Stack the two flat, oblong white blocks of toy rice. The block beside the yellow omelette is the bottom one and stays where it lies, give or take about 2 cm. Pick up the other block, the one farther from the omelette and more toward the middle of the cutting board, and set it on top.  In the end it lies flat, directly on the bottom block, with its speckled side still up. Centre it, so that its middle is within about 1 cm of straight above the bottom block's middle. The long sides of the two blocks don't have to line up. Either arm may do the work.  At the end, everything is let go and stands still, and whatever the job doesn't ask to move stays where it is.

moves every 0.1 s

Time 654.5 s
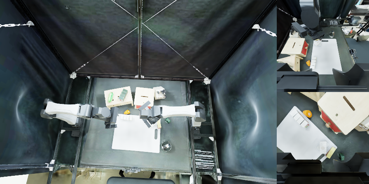C566 R524808321488598515577499564074 L463781317573568494491500400074

hold
hold
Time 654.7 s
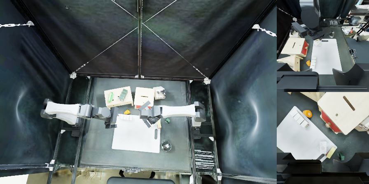C566 R524808321488598515577499564074 L463781317573568494491500400074

done
